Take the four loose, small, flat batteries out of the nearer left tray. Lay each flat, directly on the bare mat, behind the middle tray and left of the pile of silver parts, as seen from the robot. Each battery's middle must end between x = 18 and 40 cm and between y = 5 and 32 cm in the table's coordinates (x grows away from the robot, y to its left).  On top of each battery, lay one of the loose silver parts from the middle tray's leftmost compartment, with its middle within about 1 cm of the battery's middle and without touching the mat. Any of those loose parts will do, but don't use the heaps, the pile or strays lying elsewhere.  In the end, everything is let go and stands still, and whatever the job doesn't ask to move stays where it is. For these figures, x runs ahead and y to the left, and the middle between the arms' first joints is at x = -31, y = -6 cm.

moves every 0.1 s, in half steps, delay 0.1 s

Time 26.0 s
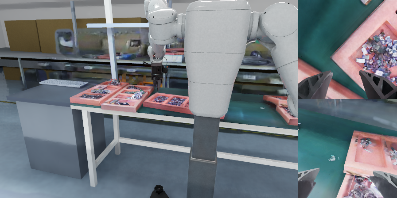C519 R688570512495561579600500506079e635552411 L512593593501600504529504404040e509469537

L475496480494510502500e488494497
L492498492e494496498
L498498496
L498500498
hold
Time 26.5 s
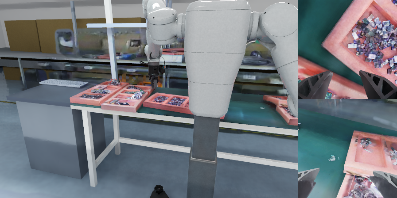C519 R688570512495561579600500506079e635552411 L508593589500600500523500403040e507468537

hold
L494500502502502500500e496500500
L481500511504508502500e492500500
L465498520508518502500e484500499
L448498527512526505500e476502497
L436498526512532505500e468502496
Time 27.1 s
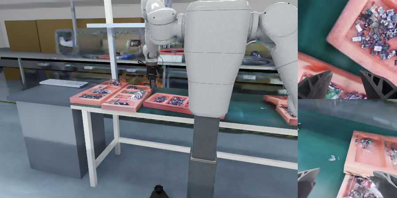C519 R688570512495561579600500506079e635552411 L503593592498600504512504401040e505468536

L432496524510538505500e462502494
L427496518508542504500e460504492
L429498508506544502500e458504491
L428502494502544502500e459504489
L431504480498542502500e459506489
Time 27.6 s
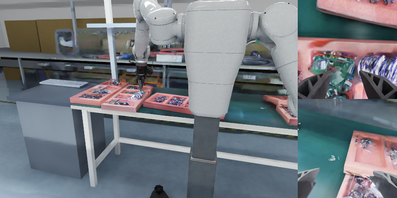C519 R688570512495561579600500506079e635552411 L485593595498599511472510404040e495469535

L436506470494540502500e461506488
L442506462490536501500e465506488
L448506461490530499500e469506488
L456504463490524499500e475504490
L466502468492516500500e480504493
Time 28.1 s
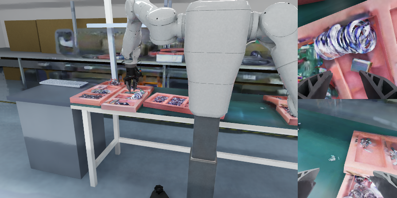C519 R688570512495561579600500506079e635552411 L470595585500600503441502419040e486470532

L481500483496510500500e488502495
L492500494e494502498
hold
hold
hold
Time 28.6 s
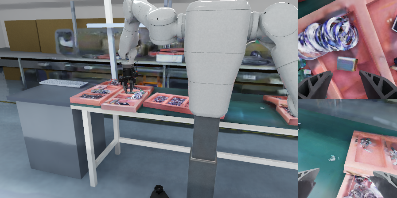C519 R688570512495561579600500506079e635552411 L466595582500600500436500423040e484471531

hold
L500508500500502500510
L498516500500504500510
L496520498500504500506
L496518496500504500500
L496516496498504500500
L496510498
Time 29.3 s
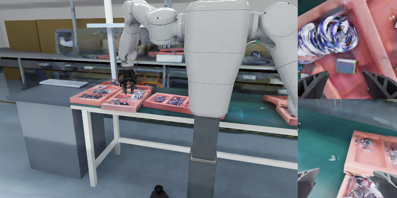C519 R688570512495561579600500506079e635552411 L466598582500600500433500425050e484473532

L498508500
L498510500
L498512500
L498512500
L498510500
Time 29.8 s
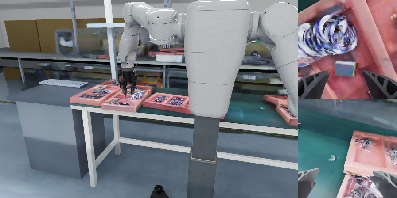C519 R688570512495561579600500506079e635552411 L466601581500600500433500426050e484475533

L498508500
L498508502
L498510502
L498510500
L500510500
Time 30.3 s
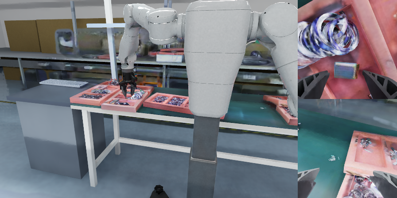C519 R688570512495561579600500506079e635552411 L466603582500600500433500426050e484477533

L498510500
L498510500
L498506500
L498506502
L498508502
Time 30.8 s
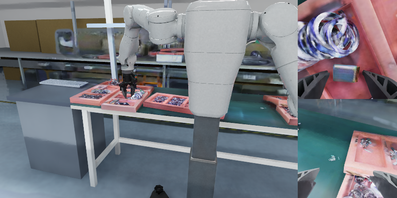C519 R688570512495561579600500506079e635552411 L466604581500600499433500426050e484478533

L500506500500500500460
L500504500500500500460
L498502500502500500464
L498502500500500500466
L498502498500500500466
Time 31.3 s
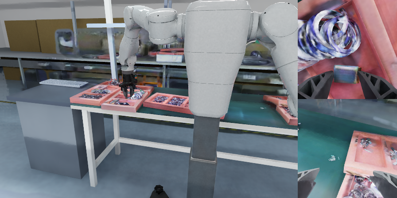C519 R688570512495561579600500506079e635552411 L466605582500600500433500426034e485478533

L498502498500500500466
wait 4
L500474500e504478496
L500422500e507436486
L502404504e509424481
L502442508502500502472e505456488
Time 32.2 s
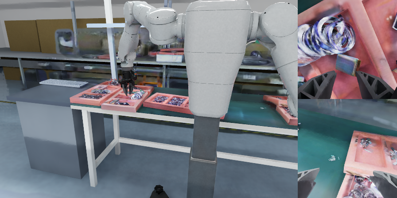C519 R688570512495561579600500506079e635552411 L466597581501600500433500426018e485473532

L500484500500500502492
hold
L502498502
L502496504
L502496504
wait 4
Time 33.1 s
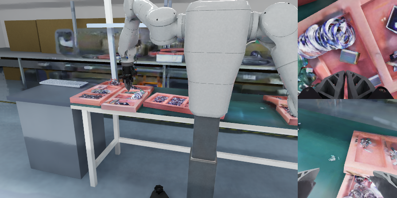C519 R688570512495561579600500506079e635552411 L466592581500600500433500426000e485468531

L500502498500486498535
L498504496500470496535
L496506496500464496525
L494506496500464496506
L496506496500464496500
L496506496500464496500
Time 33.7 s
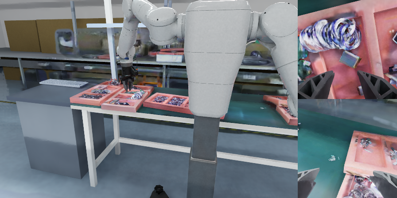C519 R688570512495561579600500506079e635552411 L466593581503600500455502410034e483469530

L498506496500464496500
L496506494498464494500
L496506492498464494500
L494506496500464496500
L498506496500464496500
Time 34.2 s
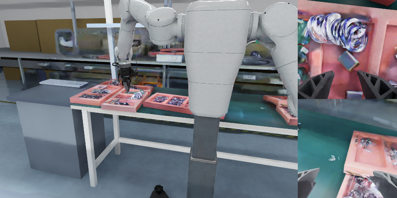C519 R688570512495561579600500506079e635552411 L465594580506600502487502401034e480470528

L500506492500464496500
L500506492500464496500
L500506492498464494500
L498506492498464494500
L496506494500462496500
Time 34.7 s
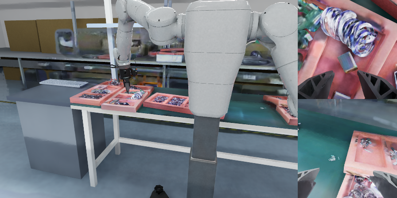C519 R688570512495561579600500506079e635552411 L465595579509600504521502402034e476470526

L498506494500462496500
L500508494498464494500
L500508494500464494500
L498506494500464496500
L500504494498480496500
